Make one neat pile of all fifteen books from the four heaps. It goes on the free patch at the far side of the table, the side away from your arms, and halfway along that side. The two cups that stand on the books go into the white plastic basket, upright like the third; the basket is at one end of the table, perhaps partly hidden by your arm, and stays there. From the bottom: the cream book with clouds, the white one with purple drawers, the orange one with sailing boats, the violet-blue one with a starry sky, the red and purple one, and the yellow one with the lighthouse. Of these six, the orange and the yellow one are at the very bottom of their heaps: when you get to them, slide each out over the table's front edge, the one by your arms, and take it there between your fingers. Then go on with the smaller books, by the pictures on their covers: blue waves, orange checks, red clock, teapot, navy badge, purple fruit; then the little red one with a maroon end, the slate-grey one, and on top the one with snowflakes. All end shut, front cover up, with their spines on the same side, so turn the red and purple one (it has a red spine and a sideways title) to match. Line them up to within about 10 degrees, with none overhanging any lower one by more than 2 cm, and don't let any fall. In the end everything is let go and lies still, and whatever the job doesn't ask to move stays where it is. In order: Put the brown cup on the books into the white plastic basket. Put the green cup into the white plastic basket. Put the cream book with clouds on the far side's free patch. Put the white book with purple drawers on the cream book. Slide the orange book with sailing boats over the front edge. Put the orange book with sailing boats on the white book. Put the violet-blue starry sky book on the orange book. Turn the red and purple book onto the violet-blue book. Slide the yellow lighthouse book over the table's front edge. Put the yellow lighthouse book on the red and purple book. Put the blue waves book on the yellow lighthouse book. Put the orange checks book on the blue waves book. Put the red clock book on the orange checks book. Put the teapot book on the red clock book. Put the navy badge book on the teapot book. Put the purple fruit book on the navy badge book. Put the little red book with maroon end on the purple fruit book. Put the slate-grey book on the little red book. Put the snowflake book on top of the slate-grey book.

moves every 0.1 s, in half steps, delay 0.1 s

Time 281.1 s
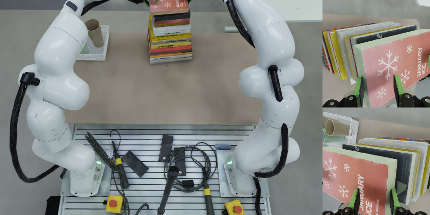C567 R528698472443582506581556517046e598677358 L496697468555581519583444500046e418667344

R481498504500496506500 L531502503
R475502497502496507500 L524504499
R474506494502496507500 L525510497501498496500
R476506495500498506500 L527508498
R477502493500498506500 L526506495
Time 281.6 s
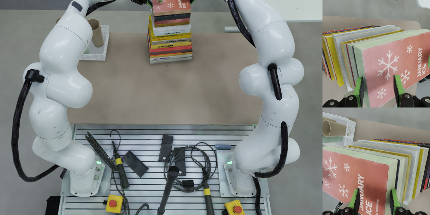C567 R530701474443582506581556518046e598678360 L498701470555581520583444502046e420668347

R474504494500498506500 L525506497
R474500494502498507500 L523502496
R474498494500498506500 L524498494
R472498494500498506500 L524498494
R472498494500498506500 L523498496
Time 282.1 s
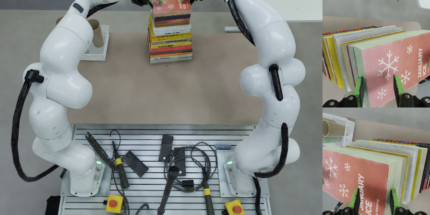C567 R531702474442582506581556519046e599678359 L498702470555581520583444502046e420668346

R472498494500498506500 L523498496
R472498494500498506500 L523498496
R472498494500498506500 L523498496
R472498494500496506500 L523498496
R472498494500496506500 L523498496
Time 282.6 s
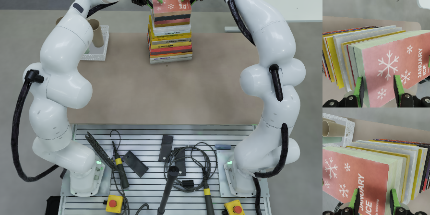C567 R531702474442581506581556519046e599678359 L498702470555581520583444502046e420668346

R472498494498498506500 L523498496
R472498494498498506500 L523498496
R472498494498498506500 L523498496
R472498494500498506500 L523498496
R472498494500498506500 L523498496
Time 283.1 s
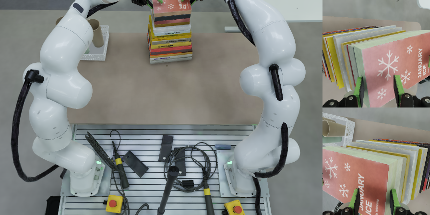C567 R531702474442581506581556519046e599678359 L498702470555581520583444502046e420668346

R488498498500498506500 L508500495
R503500499500498506500 L493500495
R514486501 L483486493
R525472503 L474472494
R527444498 L469444490
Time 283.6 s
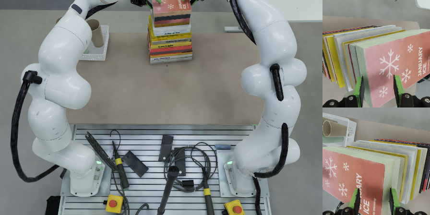C567 R533700475440580506579558519046e600678359 L496699469556580520582442501045e418667344

R523430492 L472430485
R534448483 L461448472
R547472478 L450474463
R534496483 L463496475
R524494483 L470494478
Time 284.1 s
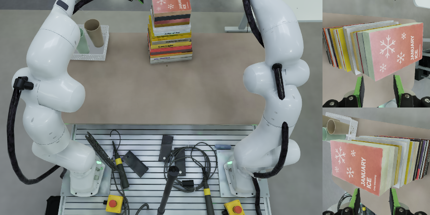C567 R543689471440580505579558518046e603677359 L486689463556580520582443501045e415664339

R523494485 L474494479
R532492484 L464494475
R523492485 L474492479
R513496488 L482496485
R512498492 L485498488
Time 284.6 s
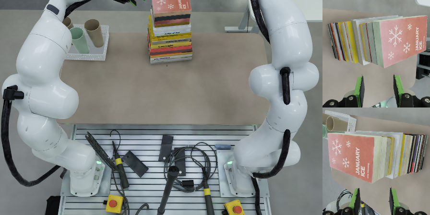C567 R549688468441580505580558518046e605673354 L481688459556580520582443501045e412661333

R514494492 L483494489
R510496491 L484496487
R507496492 L487496490
R511496494 L487496490
R512496492 L485496488
